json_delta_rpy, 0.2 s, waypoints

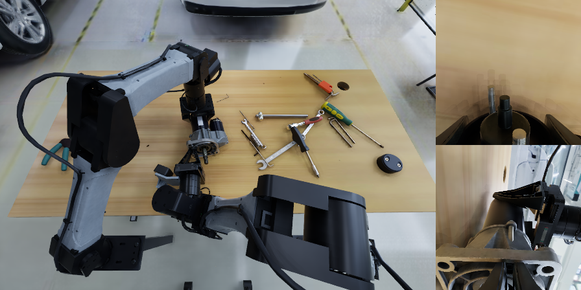R 269 80 60, 99 3 -14, 14 13 98, 8. L 413 70 28, 1 1 -100, 19 -98 -1, 59. Camera 55 5 547, 44 -1 -90, 0 -100 1

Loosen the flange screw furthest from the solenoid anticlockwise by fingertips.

{"right": {"position": {"x": -1.4, "y": 0.9, "z": 0.0}, "rotation": {"roll": -4.5, "pitch": 0.4, "yaw": 1.1}, "grip": 0.15}, "left": {"position": {"x": -0.5, "y": 0.0, "z": 0.1}, "rotation": {"roll": -0.2, "pitch": -0.2, "yaw": -0.1}, "grip": 0.19}}
